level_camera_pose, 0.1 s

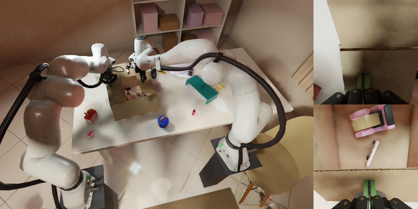R -103 900 865, -5 100 -4, -31 2 95, 0. L -347 943 863, -1 100 0, 95 1 32, 0. Camera 1084, 0 81 59, 100 0 0
R474725466495600496469502595000 L413736466499600500595501532000

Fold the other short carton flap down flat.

R470731468495600498469501595000 L414736465499600500595501531000
